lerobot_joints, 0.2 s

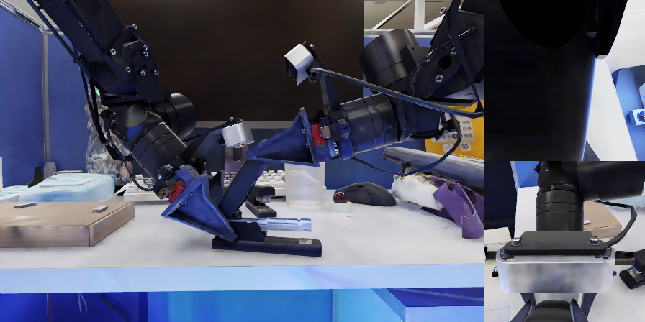R joints 19 104 48 31 -57 -24, 338 -22 111, 15 95 -26, 99 -16 -1, 27. L joints -26 122 82 -34 40 68, 346 10 22, -12 -70 -71, -99 17 0, 45. Camera -32 -5 117, 100 1 -4, 1 -100 0
{"right_j1.pos": 19.4, "right_j2.pos": 104.1, "right_j3.pos": 47.5, "right_j4.pos": 30.8, "right_j5.pos": -57.4, "right_j6.pos": -23.9, "right_grip.pos": 31, "left_j1.pos": -25.8, "left_j2.pos": 121.7, "left_j3.pos": 82.3, "left_j4.pos": -33.7, "left_j5.pos": 40.2, "left_j6.pos": 68.2, "left_grip.pos": 51}

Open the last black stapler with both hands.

{"right_j1.pos": 21.0, "right_j2.pos": 102.0, "right_j3.pos": 52.2, "right_j4.pos": 17.4, "right_j5.pos": -53.1, "right_j6.pos": -28.5, "right_grip.pos": 19, "left_j1.pos": -23.5, "left_j2.pos": 119.5, "left_j3.pos": 83.0, "left_j4.pos": -38.9, "left_j5.pos": 40.4, "left_j6.pos": 71.1, "left_grip.pos": 51}
